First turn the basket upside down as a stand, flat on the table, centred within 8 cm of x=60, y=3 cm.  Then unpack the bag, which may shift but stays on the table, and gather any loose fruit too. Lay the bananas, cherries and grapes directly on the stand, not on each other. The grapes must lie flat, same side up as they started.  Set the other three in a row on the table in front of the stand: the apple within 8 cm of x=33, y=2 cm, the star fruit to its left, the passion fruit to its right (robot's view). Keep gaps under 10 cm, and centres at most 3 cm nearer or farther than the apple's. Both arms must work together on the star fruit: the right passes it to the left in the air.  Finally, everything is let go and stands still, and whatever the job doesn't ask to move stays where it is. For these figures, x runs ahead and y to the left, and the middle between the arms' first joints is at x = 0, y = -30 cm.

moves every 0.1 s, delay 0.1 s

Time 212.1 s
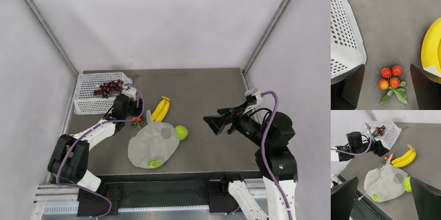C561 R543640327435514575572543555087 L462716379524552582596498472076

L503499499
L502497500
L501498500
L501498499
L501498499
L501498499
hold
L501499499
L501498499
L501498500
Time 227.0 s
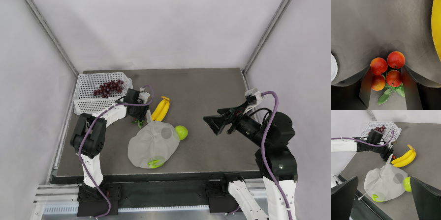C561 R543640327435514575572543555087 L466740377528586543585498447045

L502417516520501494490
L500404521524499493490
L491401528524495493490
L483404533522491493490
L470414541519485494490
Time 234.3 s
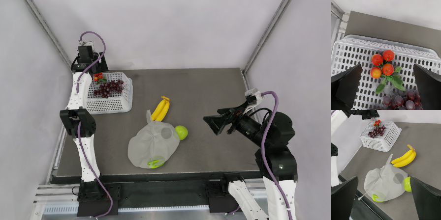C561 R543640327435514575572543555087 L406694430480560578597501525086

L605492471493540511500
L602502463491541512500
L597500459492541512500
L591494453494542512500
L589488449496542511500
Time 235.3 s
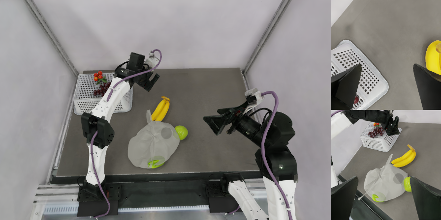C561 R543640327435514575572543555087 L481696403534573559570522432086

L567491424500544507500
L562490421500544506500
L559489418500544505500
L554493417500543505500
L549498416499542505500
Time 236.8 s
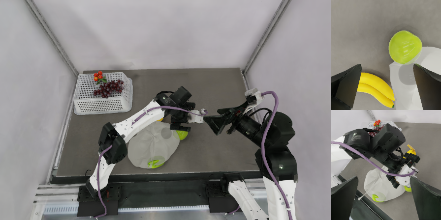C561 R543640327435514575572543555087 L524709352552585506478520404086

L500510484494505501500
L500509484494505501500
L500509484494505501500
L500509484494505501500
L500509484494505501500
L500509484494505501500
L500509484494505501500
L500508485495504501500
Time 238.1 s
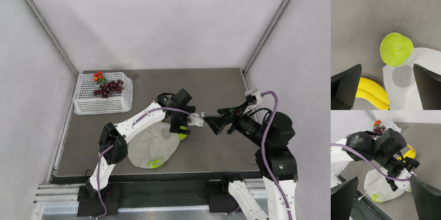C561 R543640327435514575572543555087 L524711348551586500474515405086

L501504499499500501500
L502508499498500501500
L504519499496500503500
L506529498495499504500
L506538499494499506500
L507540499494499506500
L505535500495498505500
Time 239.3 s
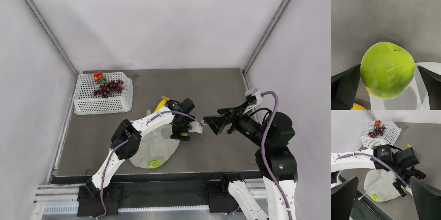C561 R543640327435514575572543555087 L523735345538592488472499404086

L506495505501498498460
L506494505501498498460
L506494505501498498460
L506494505501498498460
L506494505501498498460
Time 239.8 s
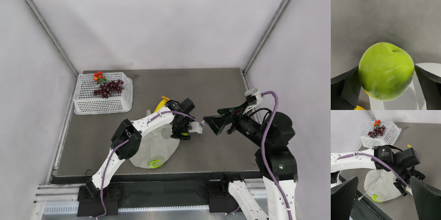C561 R543640327435514575572543555087 L524735345538592488472499404076

L506494505501497498490
L504491504501498498490
L502490502
L501478502503499496490
L501466502505500494490
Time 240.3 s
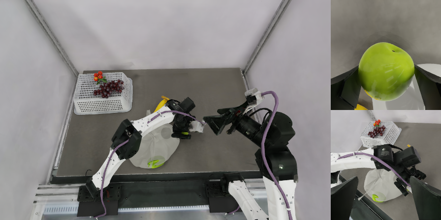C561 R543640327435514575572543555087 L525734346540591489473500404076

L499448504507499491490
L496428507510498488490
L483417516512491486490
L470416524512485487490
L446432536509474490490
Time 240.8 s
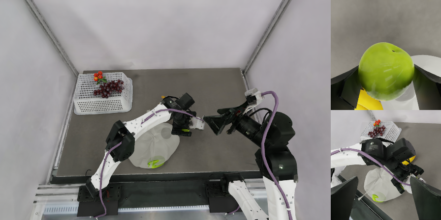C561 R543640327435514575572543555087 L524719347547588496474509404076

L429449549507465492490
L412467552504457494490
L405474551504453495490
L404476542505452494490
L405474536506452493490
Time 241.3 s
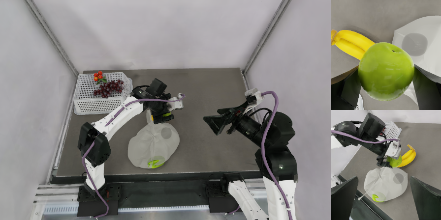C561 R543640327435514575572543555087 L492706362549585521522511403076

L405475527507451492490
L405477522508451492490
L405482514509451492490
L406485508509451492490
L409488501510451492490
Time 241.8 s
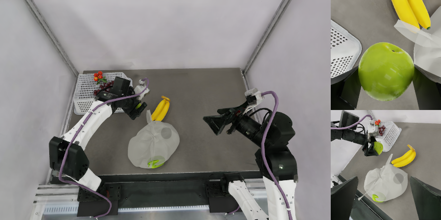C561 R543640327435514575572543555087 L457702366534581547572509431076

L411490496511450492490
L416497491511452492490
L421502488510453493490
L430514488506457494490
L439524489503461496490
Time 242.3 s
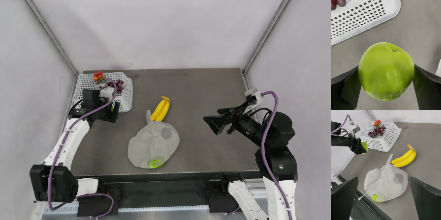C561 R543640327435514575572543555087 L429704359512577562597504475076

L452531491499469497490
L461534492497474499490
L472525496498481500490
L478521499499485501490
L483513500500490502490
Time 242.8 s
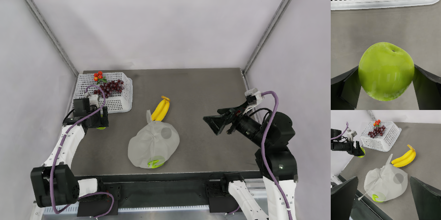C561 R543640327435514575572543555087 L416716354498582557600498507076

L486507502502492502490
L487503502503494503490
L488502502503494503490
L488503501502494503490
L488503501502494503490
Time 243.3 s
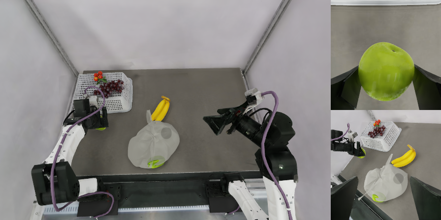C561 R543640327435514575572543555087 L415717354497582557600497509076

L488502501502495503490
L488502501502495504490
L488502501502495504490
L489502501502495504490
L489502501502495503490
L489502501502495503490
L489502501502495503490
L489502501502495503490
L489502501502495503490
L490502501502496503490
L493501501501497503490
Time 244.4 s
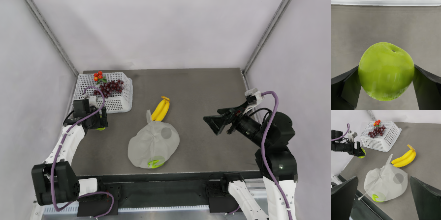C561 R543640327435514575572543555087 L414718354495582558599498511076

L496499501
L498498501
L499499501
hold
hold
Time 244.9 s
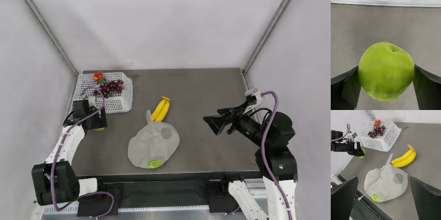C561 R543640327435514575572543555087 L413718354492581558599500513076

L500503500
L500506500499500500490
L500515499495500499490
L500523498492500499490
L500531496489500499490
L500534494488500499490
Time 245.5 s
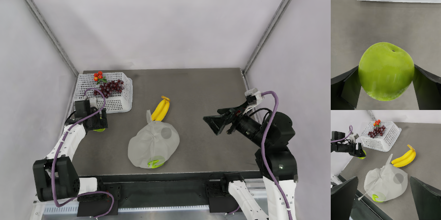C561 R543640327435514575572543555087 L413723353493584553599500513076

L500530494489500499490
L500527493490500499490
L500520494493500500490
L500514495495500500490
L500508497497500500490
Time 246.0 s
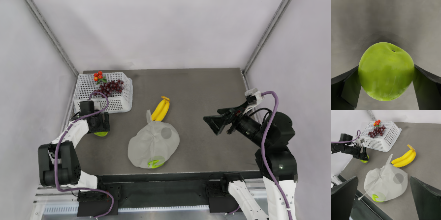C561 R543640327435514575572543555087 L413734351494591542599500513076

L500505497
L500504497498500500514
L500503497498500500511
L500503497498500500510
L500503497
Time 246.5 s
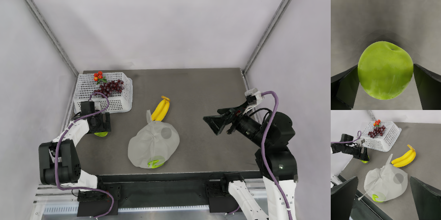C561 R543640327435514575572543555087 L413735351494591541599500513085

L500503497
L500502497
L500502497
L500499498499500500500
L500497499500500500500
L500486501504500500500
L500475504507500501500
L500456507514501502500
L501440510520501502500
L510430512522506503500
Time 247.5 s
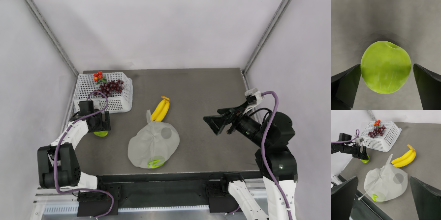C561 R543640327435514575572543555087 L413727354493586550599500513086

L520429512521511503500
L538438514515521504500
L554443517511529506500
L570455517506537507500
L581465514502542508500
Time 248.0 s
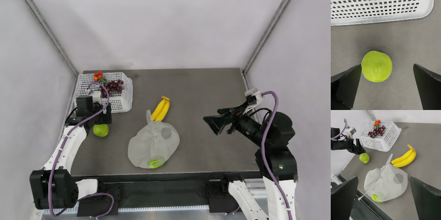C561 R543640327435514575572543555087 L425705360502573568600504493086

L587481508497545509500
L590493503494547511500
L592500494493547512500
L593500488494548511500
L593502480495547511500
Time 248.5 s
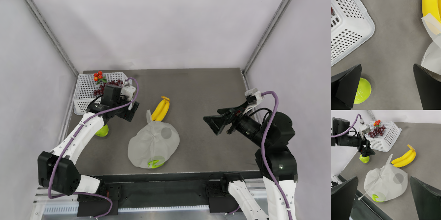C561 R543640327435514575572543555087 L456702364526577558584512447086

L591504475495547510500
L586511468495545510500
L583516463494544510500
L569520462494538509500
L558520463494534508500
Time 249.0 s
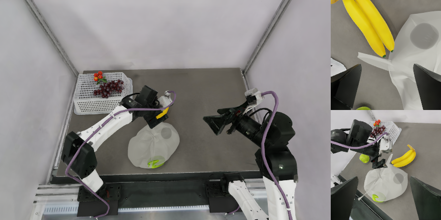C561 R543640327435514575572543555087 L491707357541584535543516411086

L539514470495525506500
L527507477496519504500
L516500485498513502500
L510495490498509501500
L507494492499507500500
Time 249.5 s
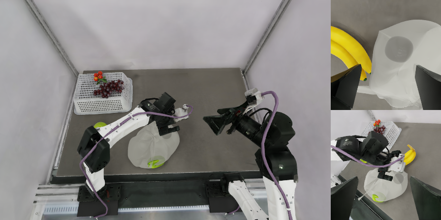C561 R543640327435514575572543555087 L503714350541589521520514403086

L506494492498506500500
L506495492498506499500
L506495492498506499500
L506495492498506499500
L506495492498505499500
L506495492498505499500
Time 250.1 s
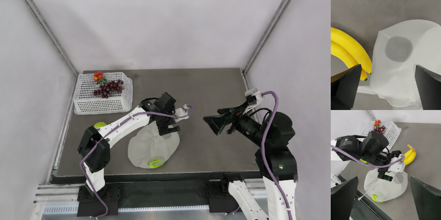C561 R543640327435514575572543555087 L503714350541589521519514403086

L506495492498505499500
L506495492498505499500
L506495492498505499500
L506495492498505499500
L506496493498505499500
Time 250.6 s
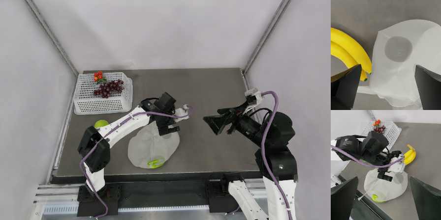C561 R543640327435514575572543555087 L503714349541589520519513403086

L505496495499504500500
L502499497
L500501498
L500502498
L500502499
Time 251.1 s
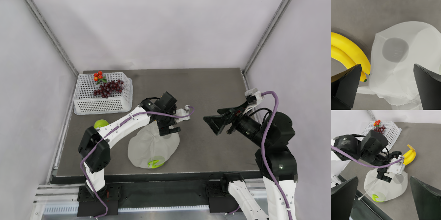C561 R543640327435514575572543555087 L505712348543589518515513402086

L500502499
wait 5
L501506499499500501500
L501510498498500502500
L502522497495500504500
L502531496494499506500
L500541496492499507500
